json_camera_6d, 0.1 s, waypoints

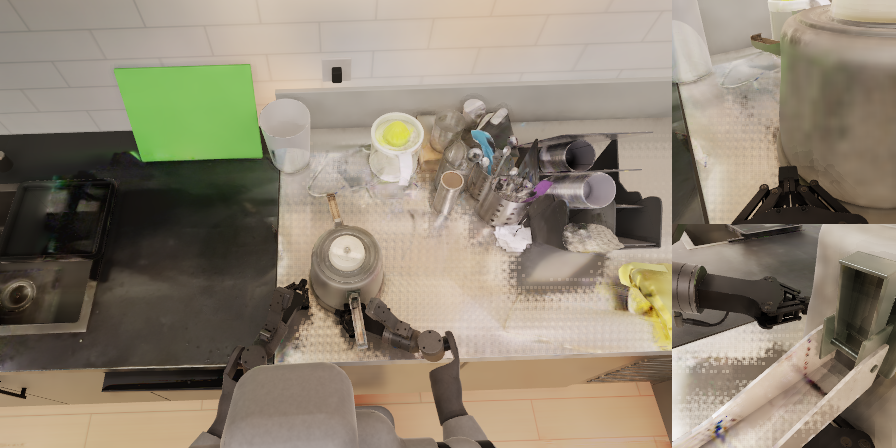R 4 233 1213, -88 -24 42, 42 -80 43, 0. L -86 155 1245, 42 -68 60, 90 38 -21, 0. Camera 1222, -1 -47 -88
{"right": {"position": [0.004, 0.233, 1.213], "rotation": [-0.231, -0.549, -0.803, 0.419, -0.801, 0.427], "gripper": 0.000}, "left": {"position": [-0.086, 0.155, 1.245], "rotation": [0.088, -0.632, -0.770, 0.902, 0.378, -0.207], "gripper": 0.000}}

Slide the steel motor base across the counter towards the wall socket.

{"right": {"position": [0.021, 0.201, 1.218], "rotation": [-0.229, -0.531, -0.816, 0.460, -0.798, 0.390], "gripper": 0.000}, "left": {"position": [-0.056, 0.154, 1.238], "rotation": [0.072, -0.627, -0.776, 0.882, 0.403, -0.243], "gripper": 0.000}}
